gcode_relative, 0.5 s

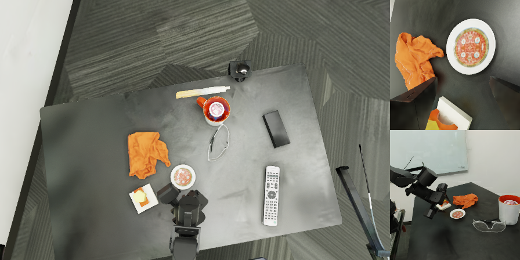R 297 -48 68, 64 6 -77, -68 -43 -60, 59. Camera 301 -119 1211, 16 -3 -99, -22 -97 -1

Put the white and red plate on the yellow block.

G91 G1 X-13.9 Y-25.3 Z-16.4 A10.8 B2.8 C-15.6 S59.4
